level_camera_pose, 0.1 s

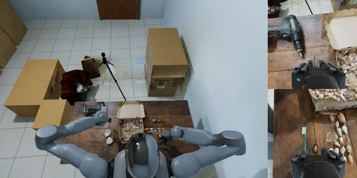R 236 1360 356, -29 96 3, 9 -1 100, 30. L -224 1284 520, 3 95 30, 100 0 -10, 20. Camera 1393, 0 83 56, 100 -1 0
R559840339471596503509499600030 L444821380503595530600500490020

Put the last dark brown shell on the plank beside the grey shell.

R559844339471596503508500600031
